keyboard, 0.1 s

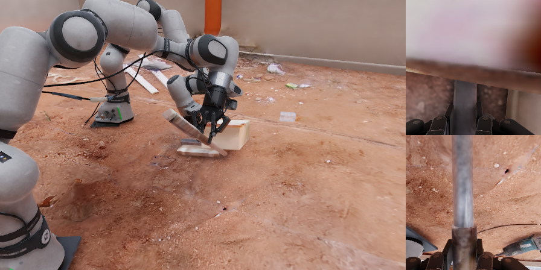R 7 431 740, -24 80 -55, 93 2 -37, 31. L 7 661 1103, 42 90 -10, -14 -4 -99, 28. Camera 676, 0 49 87, 100 0 0

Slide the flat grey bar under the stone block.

R> x30 L> f1 w2 x28
